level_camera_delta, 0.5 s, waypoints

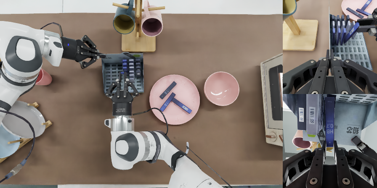R -74 726 161, -1 9 100, -99 10 -2, 17. L -158 725 242, 77 63 1, 2 0 -100, 3. Camera 854, 0 99 12, 100 0 0

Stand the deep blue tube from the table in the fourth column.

R502508498500500500483 L495503500499500501497
